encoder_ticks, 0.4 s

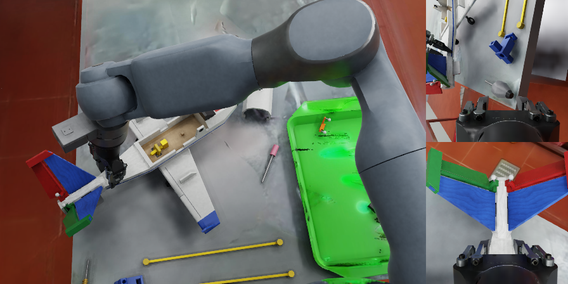R joints -142 -85 97 75 55 -38 -46, 460 149 75, -7 26 -96, 97 24 0, 40. L joints -42 69 113 -136 44 -24 18, 219 294 52, 73 -29 -62, -64 1 -77, 48. Camera 113 41 900, 38 -16 -91, -38 -92 0
436,1076,3146,2905,2676,1614,1526,40,1567,2839,3332,501,2549,1771,2256,48

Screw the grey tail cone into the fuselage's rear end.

436,1076,3146,2905,2676,1614,1526,27,1561,2839,3322,481,2139,2007,2418,49
